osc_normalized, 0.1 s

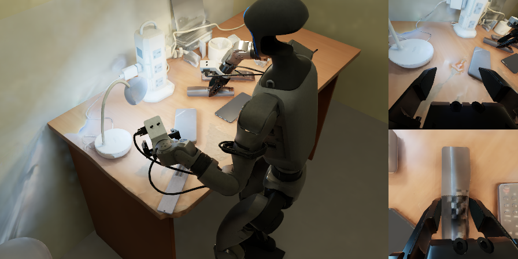R 317 -223 17, 41 25 -88, 49 -87 -2, 46. L 301 140 84, 64 -63 -44, -61 -76 20, 81. Camera -218 807 898, 37 -63 -68, -86 -51 0

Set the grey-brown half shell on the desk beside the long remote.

[0.000, -0.004, -0.009, 0.000, 0.000, 0.000, 0.20, 0.000, 0.000, 0.000, 0.000, 0.000, 0.000, -1.00]
